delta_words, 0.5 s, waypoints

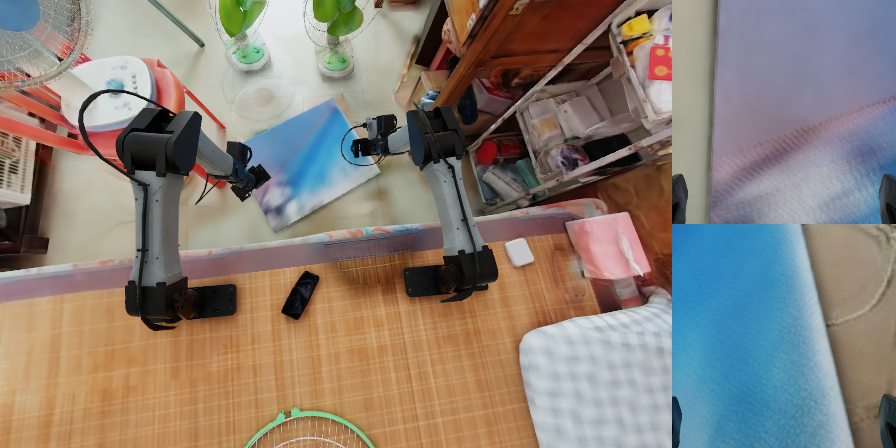R 148 855 512, -34 82 46, 93 21 31, 98. L -271 849 329, 9 98 19, 76 -19 62, 93. Camera 920, 4 98 21, 100 -4 0

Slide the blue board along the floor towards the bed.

R down 6 near 2 tipaway 0 L down 4 tipaway 0 open 1
